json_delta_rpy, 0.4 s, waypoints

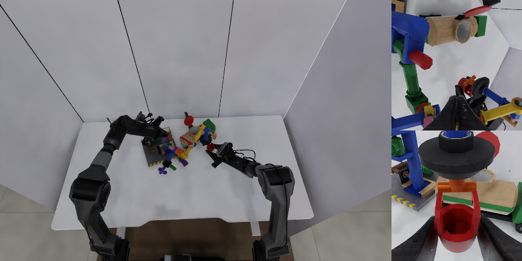R 429 -87 118, 60 75 -28, 79 -61 6, 36. L 428 120 253, 30 -64 -71, 46 -56 69, 0. Camera -105 -28 1071, 56 1 -83, 2 -100 -1

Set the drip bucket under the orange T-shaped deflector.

{"right": {"position": {"x": 5.6, "y": 6.5, "z": 2.3}, "rotation": {"roll": 0.1, "pitch": -0.1, "yaw": 0.0}, "grip": 0.00}}
